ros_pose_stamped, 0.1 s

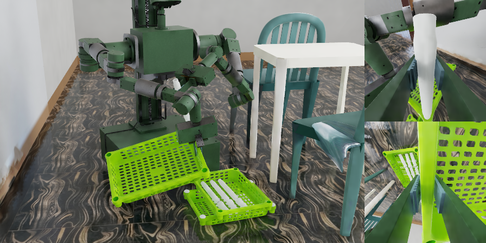R 577 -119 421, -27 24 -93, -29 -94 -16, 19. L 494 -168 654, 32 -85 -42, -94 -34 -4, 22. Camera 1907 -905 1111, -83 44 -34, 47 88 0
right_pose: {position: {x: 0.5773, y: -0.1195, z: 0.4210}, orientation: {x: -0.974, y: 0.132, z: 0.155, w: 0.103}}
right_gripper: {position: 0.0193}
left_pose: {position: {x: 0.4945, y: -0.1682, z: 0.6544}, orientation: {x: 0.683, y: -0.491, z: 0.451, w: 0.298}}
left_gripper: {position: 0.0222}

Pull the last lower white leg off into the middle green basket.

right_pose: {position: {x: 0.5775, y: -0.1177, z: 0.4244}, orientation: {x: -0.974, y: 0.131, z: 0.154, w: 0.105}}
right_gripper: {position: 0.0000}
left_pose: {position: {x: 0.4756, y: -0.1630, z: 0.6769}, orientation: {x: 0.709, y: -0.466, z: 0.464, w: 0.256}}
left_gripper: {position: 0.0000}
